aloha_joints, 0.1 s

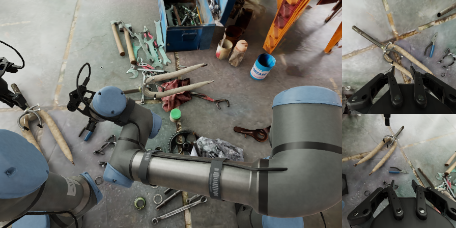R joints -16 -110 -96 -34 80 -1, 372 251 201, 32 43 -85, 92 -36 16, 55. L joints -51 -87 -111 -72 90 54, 427 570 181, -1 0 -100, -26 -97 1, 48. Camera 12 -6 880, 47 -4 -88, -2 -100 4
[-0.882, -1.510, -1.940, -1.264, 1.575, 0.939, 0.55, -0.279, -1.915, -1.669, -0.598, 1.388, -0.015, 0.62]

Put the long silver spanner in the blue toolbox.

[-0.882, -1.510, -1.940, -1.264, 1.575, 0.939, 0.55, -0.157, -1.762, -1.869, -0.670, 1.432, -0.040, 0.63]
